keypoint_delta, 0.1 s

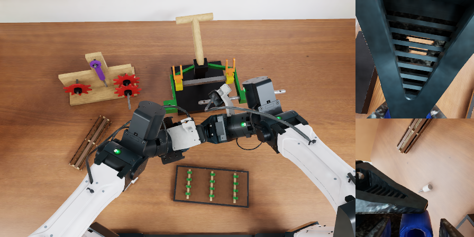R 37 710 246, -89 45 -1, 42 84 34, 34. L 17 716 241, 66 65 37, 28 24 -93, 22. Camera 881, -2 93 37, 100 2 0

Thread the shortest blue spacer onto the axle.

R515493503501500500501500500 L499499501498497508502500493
